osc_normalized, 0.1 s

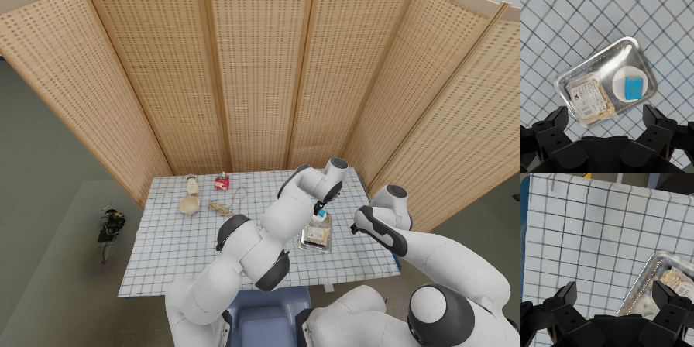R 363 -459 197, 0 0 -100, -26 97 0, 85. L 469 -275 221, -2 -1 -100, 75 -67 0, 85. Camera -69 43 1153, 63 -2 -78, -1 -100 1

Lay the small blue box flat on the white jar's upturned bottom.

[0.000, 0.000, 0.000, 0.000, 0.000, 0.000, -1.00, -0.010, 0.009, 0.011, 0.000, 0.000, 0.000, -1.00]
